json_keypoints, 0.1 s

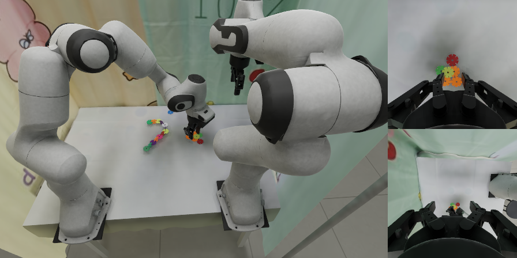R 328 -315 308, 0 1 -100, -100 3 0, 85. L 318 -146 36, 0 2 -100, -71 70 2, 42. Camera -404 -96 863, 67 -4 -74, -7 -100 0
{"right": {"points": [328.1, -316.2, 428.4, 380.3, -316.8, 308.4, 275.5, -313.5, 308.5]}, "left": {"points": [318.4, -148.6, 155.6, 295.8, -123.7, 36.3, 340.3, -167.6, 35.1]}}

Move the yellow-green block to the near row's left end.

{"left": {"points": [324.0, -156.8, 143.8, 301.3, -134.3, 24.0, 345.6, -178.3, 23.7]}}
